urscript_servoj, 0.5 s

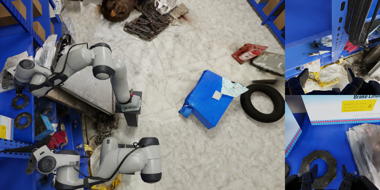R joints 24 -5 -13 -121 6 156 -10, 671 -112 425, 63 18 -76, 28 -96 0, 58. L joints 4 -64 5 -162 1 124 7, 345 299 380, 45 -1 -89, 0 -100 2, 87. Camera -212 270 1443, 3 -39 -92, -100 -8 0
servoj([0.4166, -0.0868, -0.2278, -2.1106, 0.1103, 2.7206, -0.1831]) # right
rq_move(86) # right
servoj([0.0777, -1.1120, 0.0931, -2.8330, 0.0145, 2.1692, 0.1263]) # left
rq_move(1) # left

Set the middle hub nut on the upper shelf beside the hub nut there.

servoj([0.3887, -0.4864, -0.1444, -2.5082, -0.0256, 2.7465, -0.0481]) # right
rq_move(88) # right
